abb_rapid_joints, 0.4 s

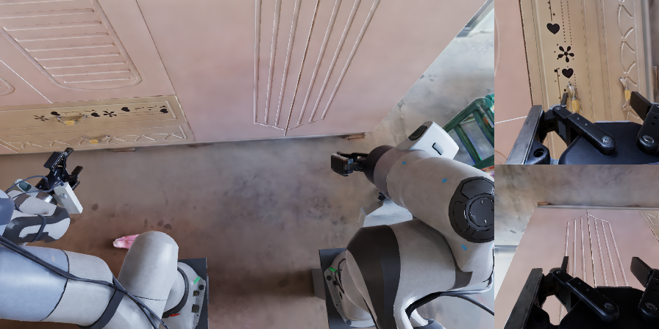R joints 6 -87 11 -164 7 108 8, 247 -202 805, 50 1 -86, -1 100 0, 88. L joints 72 33 -13 -130 -92 123 69, 431 607 429, 87 -28 -40, -39 8 -92, 88. Camera 31 47 1445, 31 -1 -95, -7 -100 -1
T_ROB_R: MoveAbsJ [5.5,-86.9,11.4,-163.7,7.4,107.6,8.4], vmax, fine, tool0;
T_ROB_R: g_MoveTo 87.6;
T_ROB_L: MoveAbsJ [72.5,33.2,-13.2,-130.3,-91.5,122.6,69.0], vmax, fine, tool0;
T_ROB_L: g_MoveTo 88.0;

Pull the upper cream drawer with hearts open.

T_ROB_L: MoveAbsJ [81.5,43.3,-21.4,-127.0,-107.5,119.8,82.5], vmax, fine, tool0;
